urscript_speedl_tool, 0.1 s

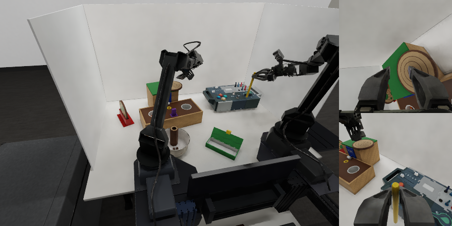R 476 377 867, -73 40 56, 61 0 79, 11. L 39 412 971, -53 61 58, 66 73 -17, 38. Camera 664, 0 59 81, 100 0 0

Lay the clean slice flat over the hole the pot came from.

speedl(in_tool([0.000, 0.000, 0.000, 0.00, 0.00, 0.00]), a=5) # right
rq_move(255) # right
speedl(in_tool([0.068, 0.062, -0.039, 0.54, 0.20, 0.38]), a=5) # left
rq_move(114) # left
